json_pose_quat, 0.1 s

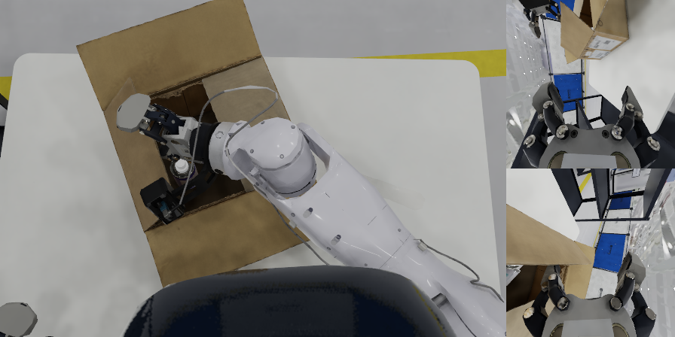R 540 177 284, 32 87 -38, 27 30 92, 107. L 269 334 229, 82 -45 -36, -42 -3 -91, 107. Camera 247 17 1089, 27 -2 -96, -6 -100 0
{"right": {"position": [0.540, 0.177, 0.284], "rotation": [0.058, 0.206, 0.804, 0.555], "gripper": 0.107}, "left": {"position": [0.269, 0.334, 0.229], "rotation": [0.230, -0.499, 0.657, -0.517], "gripper": 0.107}}

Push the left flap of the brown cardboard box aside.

{"right": {"position": [0.529, 0.211, 0.303], "rotation": [0.063, 0.223, 0.798, 0.556]}}
